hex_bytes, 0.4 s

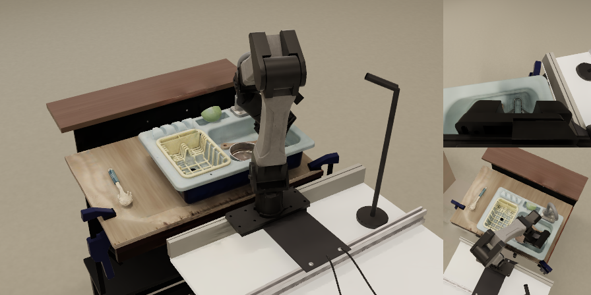R 146 858 1250, 62 75 23, 34 0 -94, 17. Camera 911, 0 57 82, 100 0 0

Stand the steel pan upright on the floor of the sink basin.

8DA7F47608AA846737947
